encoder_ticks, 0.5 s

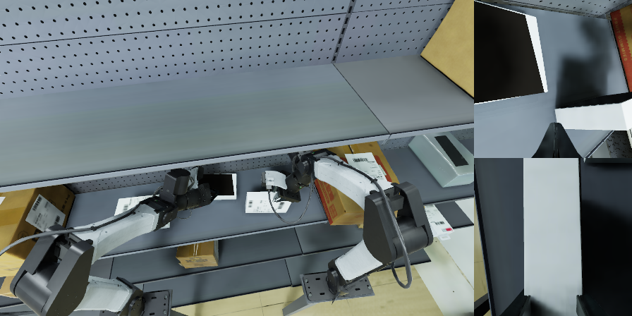R joints 13 90 61 -50 -28 -68, 277 -163 98, 5 49 -87, 99 -11 0, 27. L joints -33 85 42 5 19 -40, 306 47 114, 44 -68 -59, -22 -71 67, 0. Camera -96 -7 807, 62 -4 -78, -10 -99 -2
2200,3069,2738,1478,1734,1279,27,1675,3014,2523,2103,2269,1588,0

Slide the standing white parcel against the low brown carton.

2198,3061,2760,1444,1735,1283,0,1808,2891,2454,2032,2349,1749,0
